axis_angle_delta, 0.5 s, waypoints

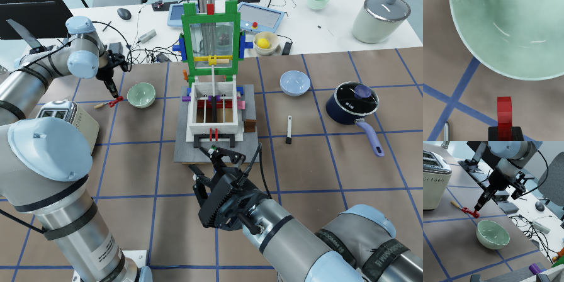R 328 20 373, 71 61 -36, 70 -56 45, 44. L 746 436 103, -7 14 -99, -85 -53 -1, 12. Camera 182 -28 795, 41 4 -91, -2 -100 -6

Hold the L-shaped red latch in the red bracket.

right position: 0.0 0.0 0.0; gripper: 4.3
left position: -6.8 -9.8 13.2; rotation: -0.23 -0.26 0.94 33.5; gripper: 0.0
